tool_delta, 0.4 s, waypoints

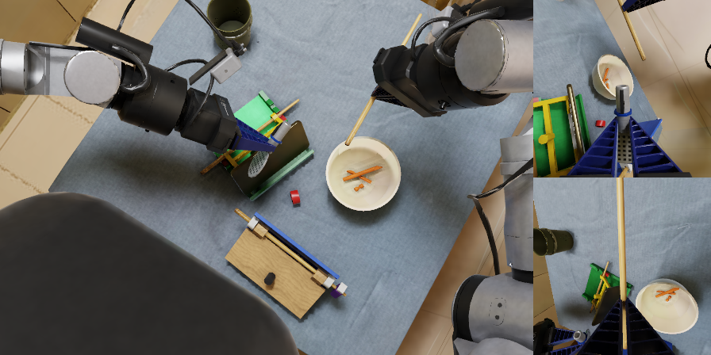R 173 697 251, -27 92 26, 82 37 -43, 6. L 4 730 179, 88 44 -19, 22 -72 -66, 16. Camera 904, 0 99 17, 100 0 0

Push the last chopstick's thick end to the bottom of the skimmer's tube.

R483455517510502498494 L478508486497499483484
